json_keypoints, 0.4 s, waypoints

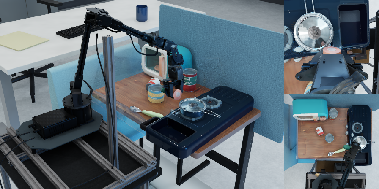R 292 -174 122, -10 -27 -96, -99 1 10, 35. Camera -464 -926 693, 55 68 -48, 78 -63 0
{"arm": {"points": [304.5, -142.3, 237.3, 319.7, -174.5, 119.5, 265.1, -173.9, 125.0]}}

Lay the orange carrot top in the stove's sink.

{"arm": {"points": [207.9, -239.3, 200.9, 221.7, -274.5, 86.6, 201.9, -277.3, 86.8]}}
